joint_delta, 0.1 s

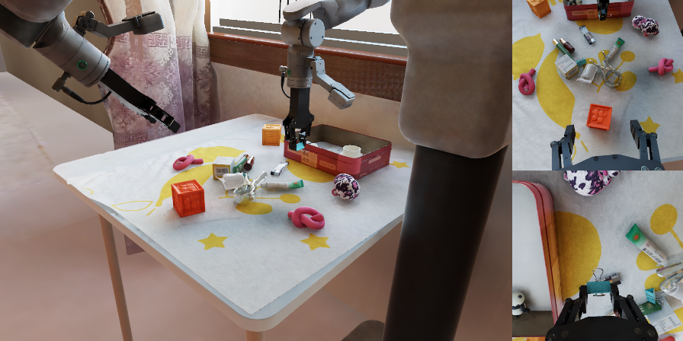R joints 84 15 -113 -87 -15 -18 62, 360 -12 85, 0 1 -100, -9 100 1, 30. L joints -69 76 85 -78 -42 -9 -78, 383 327 199, 1 -71 -71, -100 -2 1, 72. Camera -225 623 384, 70 -60 -40, -65 -76 0

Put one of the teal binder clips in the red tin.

R523545474462492503482490
